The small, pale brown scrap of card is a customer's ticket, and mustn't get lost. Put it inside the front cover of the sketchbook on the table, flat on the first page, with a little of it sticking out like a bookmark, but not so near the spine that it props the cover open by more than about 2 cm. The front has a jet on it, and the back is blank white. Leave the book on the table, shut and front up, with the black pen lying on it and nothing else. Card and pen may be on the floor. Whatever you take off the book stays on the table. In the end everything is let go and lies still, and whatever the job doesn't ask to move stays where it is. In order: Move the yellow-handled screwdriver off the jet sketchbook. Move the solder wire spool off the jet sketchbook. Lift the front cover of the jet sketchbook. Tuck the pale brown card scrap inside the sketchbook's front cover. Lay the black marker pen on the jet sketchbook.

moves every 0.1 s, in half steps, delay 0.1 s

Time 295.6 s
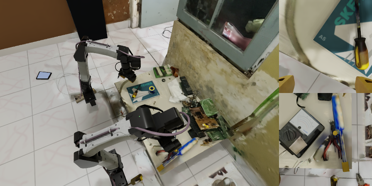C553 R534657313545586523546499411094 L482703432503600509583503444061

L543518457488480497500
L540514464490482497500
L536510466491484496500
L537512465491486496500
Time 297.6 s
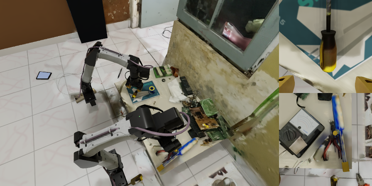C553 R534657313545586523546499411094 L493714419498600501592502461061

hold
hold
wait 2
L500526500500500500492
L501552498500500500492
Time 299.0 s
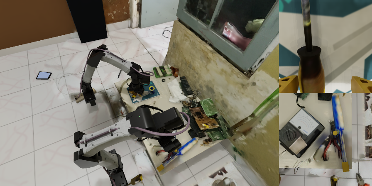C553 R534657313545586523546499411094 L496728418502600500592498461048

L476518504502500510494
L478516505503500508500
L478516505501500507500
L479514503501500507500
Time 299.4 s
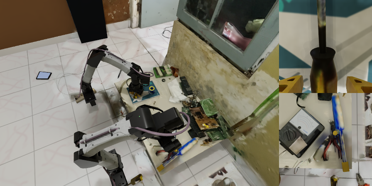C553 R534657313545586523546499411094 L495729418501600500592499461042

L483512503501500507500
L490506502
L492504503501500503492
L493504501501500503492
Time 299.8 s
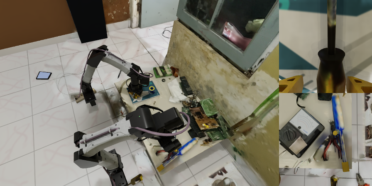C553 R534657313545586523546499411094 L494730418499600500592501461038

L496502500501500503484
L500500500500500500484
L500500500500500500490
L500500500500500500491
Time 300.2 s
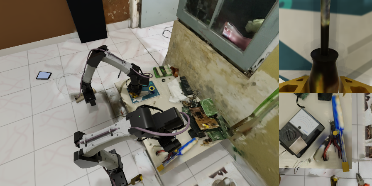C553 R534657313545586523546499411094 L493731418499600500592501461027

L500500500500500500492
L500500500500500500492
L500480500
L500460500
L504440500
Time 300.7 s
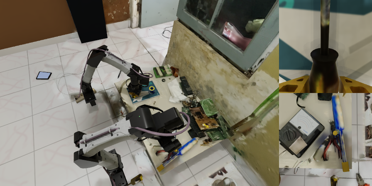C553 R534657313545586523546499411094 L491730419494600501592506461027

L521422497498500490490
L529432496498500486490
L526446497499500484490
L523456498498500486490
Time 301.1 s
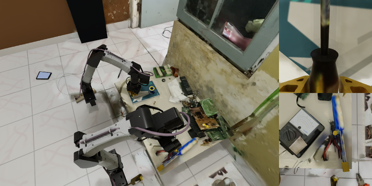C553 R534657313545586523546499411094 L491726419492600501592508461027

L521456497498500486490
L521456497498500486490
L523458498498500486490
L519462498498500486490
L512472499498500490490
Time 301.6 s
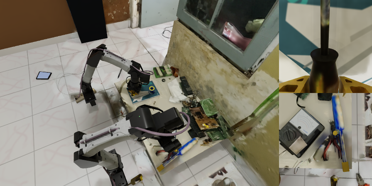C553 R534657313545586523546499411094 L493723418497600501592503461027

L505486498
hold
hold
hold
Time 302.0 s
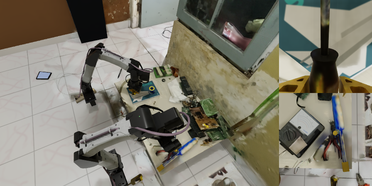C553 R534657313545586523546499411094 L494720418499600500592501461027

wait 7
L480506523500504500490
L460508545500510500490
L447510554501514503490
L444508564500516500490
L443510566500520500490
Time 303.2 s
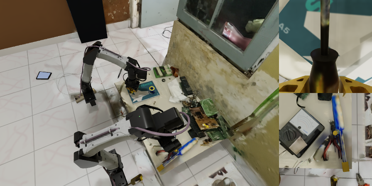C553 R534657313545586523546499411094 L487721424498600500591501459027

L443512561502522501490
L443512561500522500490
L440514564500524500490
L442514561501522503490
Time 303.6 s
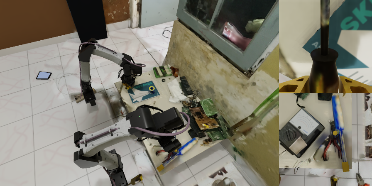C553 R534657313545586523546499411094 L480721433499600500588501453027

L444516560501524503490
L448518552500524500490
L450520549500522500490
L463516531500518500490
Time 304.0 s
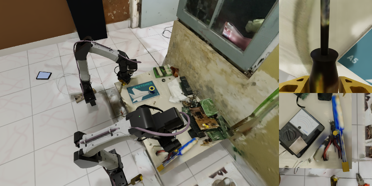C553 R534657313545586523546499411094 L471723444499600499584501446027

L476526517501514503490
L484534510501512503490
L483540507501508503490
L481536506500506504490
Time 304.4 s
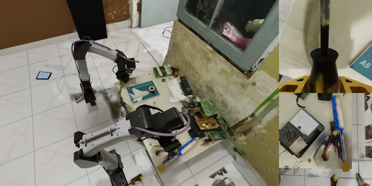C553 R534657313545586523546499411094 L470724445501600500582499443027

L479536506499504506490
L482536505499502506490
L482538505499502506490
L480540504498502508490
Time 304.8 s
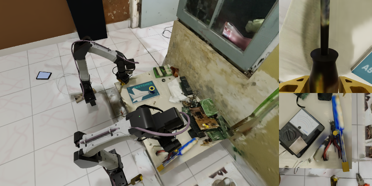C553 R534657313545586523546499411094 L471726445502600500581498442027

L479542503498502508490
L478544505499502511490
L478540505499502511490
L479534503499502511490
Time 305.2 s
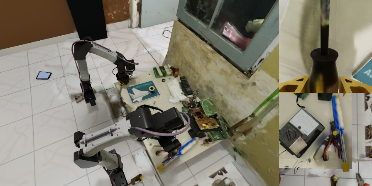C553 R534657313545586523546499411094 L471729445502600500581498442027

L479530503498502508490
L479530503498502508490
L479528503498502508490
L480528504498502508490
